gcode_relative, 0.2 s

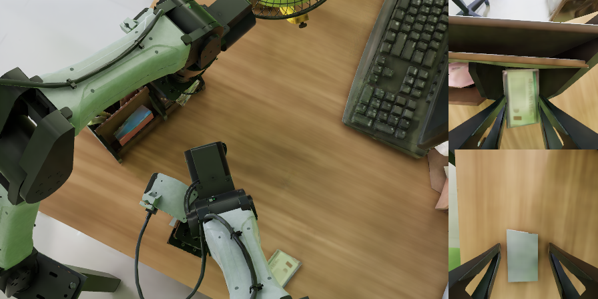R 205 16 15, -4 33 -94, 100 7 -1, 76. L 398 145 92, 9 33 -94, 96 -28 0, 48. Camera 109 -93 947, 24 11 -97, 43 -90 0

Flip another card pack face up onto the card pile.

T1 G91 G1 X0.0 Y-0.2 Z-0.7 A-0.4 B0.0 C0.0 S41.8
T2 G91 G1 X0.0 Y1.4 Z-1.4 A0.1 B0.2 C0.0 S60.9
